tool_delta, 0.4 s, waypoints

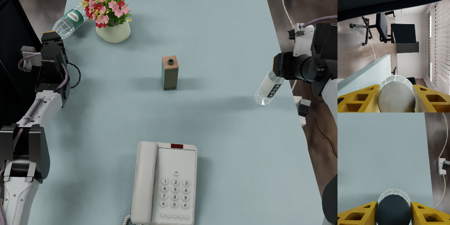R 344 645 553, -6 70 71, 100 2 6, 31. L -360 791 752, -35 8 93, 5 -99 11, 31. Camera 854, 4 86 52, 100 -4 0

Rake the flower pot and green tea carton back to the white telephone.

R490508510496498501469 L500500500500500500469
